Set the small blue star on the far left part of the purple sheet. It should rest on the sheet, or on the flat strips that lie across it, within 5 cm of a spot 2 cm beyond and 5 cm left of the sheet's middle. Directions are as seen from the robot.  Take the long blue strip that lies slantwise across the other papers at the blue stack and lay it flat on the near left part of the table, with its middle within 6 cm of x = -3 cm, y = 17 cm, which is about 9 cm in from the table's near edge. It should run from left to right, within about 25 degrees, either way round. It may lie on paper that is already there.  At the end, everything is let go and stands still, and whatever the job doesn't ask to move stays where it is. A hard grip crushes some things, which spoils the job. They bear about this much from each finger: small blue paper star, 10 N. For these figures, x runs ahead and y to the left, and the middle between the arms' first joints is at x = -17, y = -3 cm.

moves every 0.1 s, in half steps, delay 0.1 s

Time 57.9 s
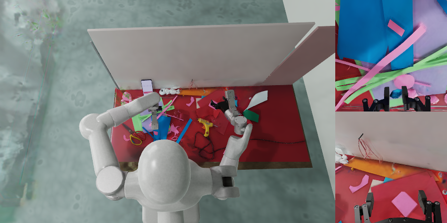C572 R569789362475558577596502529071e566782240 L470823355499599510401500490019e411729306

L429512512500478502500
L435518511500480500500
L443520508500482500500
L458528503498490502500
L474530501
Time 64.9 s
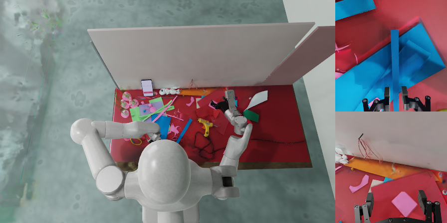C572 R569789362475558577596502529071e566782240 L472834307500600500429500429019e402731301

L500512498
L500506498
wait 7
L500502500
L500504500
L500504500498500500488
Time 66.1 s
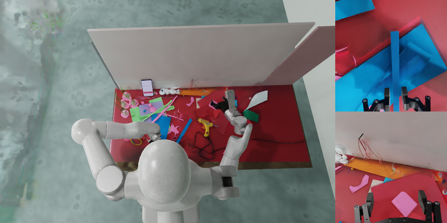C572 R569789362475558577596502529071e566782240 L472836307500600500429500429019e403732301

L500502500498500500488
L498502500500500500492
hold
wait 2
L500492500
L500484500
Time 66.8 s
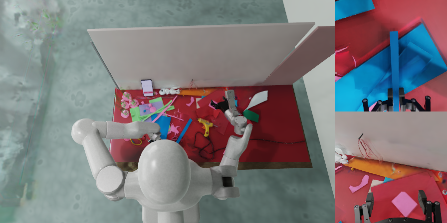C572 R569789362475558577596502529071e566782240 L472836307500600500429500430009e403732301

L498472498
L496464498
L491458493
L487454487
L491470493
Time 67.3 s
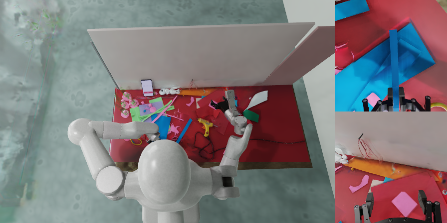C572 R569789362475558577596502529071e566782240 L470829305499600500429499430009e400728301

L498488502
L502496502
L502496502
L502496502
hold
hold
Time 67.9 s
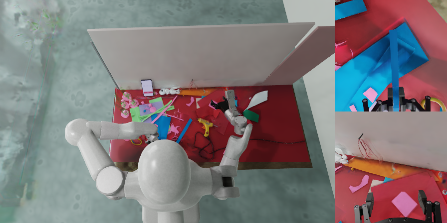C572 R569789362475558577596502529071e566782240 L469826304500600500429500430009e398726300

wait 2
L484502484500484500500
L470504467500468500500
L463508454498464500500
L465508454498464498500
L465508454498464498500
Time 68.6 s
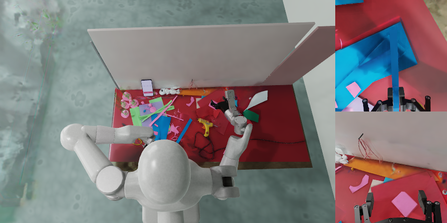C572 R569789362475558577596502529071e566782240 L463827299500600501446500416009e392729294

L463508454498464500500
L464508452498464500500
L464508452498462500500
L464512452498462500500
L465514456498466498500
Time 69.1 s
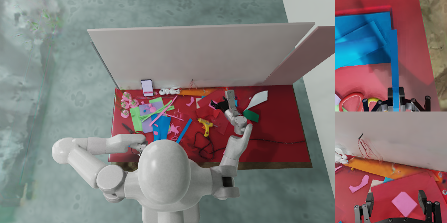C572 R569789362475558577596502529071e566782240 L454828288499600501477500403009e382734280

L478510468498480498500
L483514474498482500500
L485516477500480500500
L481518476498480502500
L486512481498486502500
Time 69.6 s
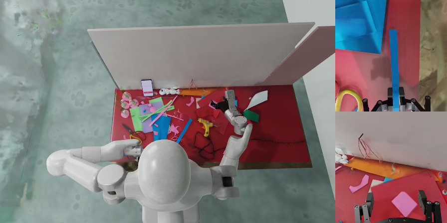C572 R569789362475558577596502529071e566782240 L449831282501600500496500400009e377737269

L489514491500494502500
L494514497
L495516492
L495516490
L495514492
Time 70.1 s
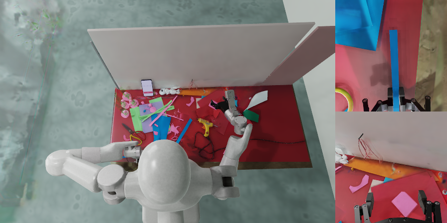C572 R569789362475558577596502529071e566782240 L447834280501600500502500400009e376736268

L495514494e503498510
L497512494e503496512
L498506498
hold
hold
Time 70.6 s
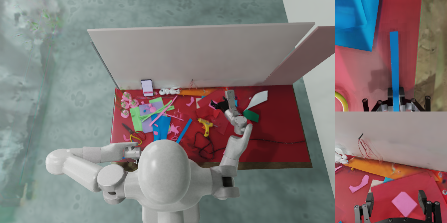C572 R569789362475558577596502529071e566782240 L446837279500600500502500400009e376736270

hold
L500502500500500502512
L500500500500500502512
L502500500500500500509
hold
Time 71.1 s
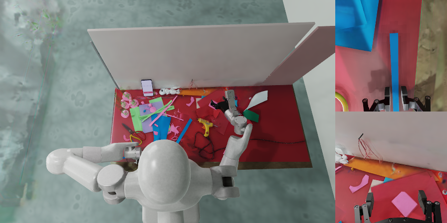C572 R569789362475558577596502529071e566782240 L446837279500600500502500400018e377736270

hold
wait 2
L498482502
L499466506
L495454531
L490450553
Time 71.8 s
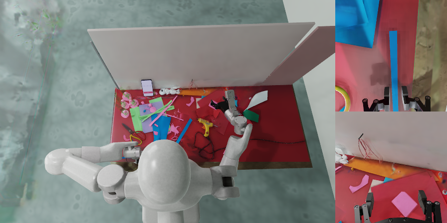C572 R569789362475558577596502529071e566782240 L446833279500600499502499400019e376733270

L485452566
L485454566
L491474543
L494492521
hold
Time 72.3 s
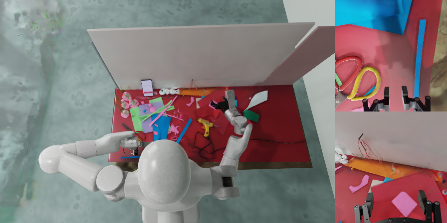C572 R569789362475558577596502529071e566782240 L443823291500600500502500400019e375725272

hold
hold
hold
hold
hold
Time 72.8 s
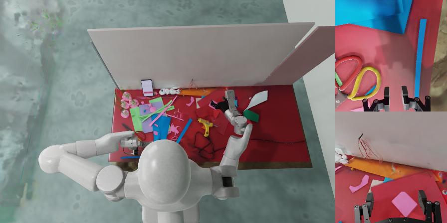C572 R569789362475558577596502529071e566782240 L443823291500600500502500400019e375725272

hold
hold
hold
hold
hold
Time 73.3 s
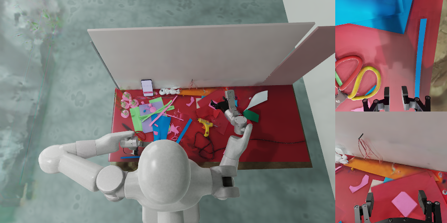C572 R569789362475558577596502529071e566782240 L443823291500600500502500400019e375725272

hold
hold
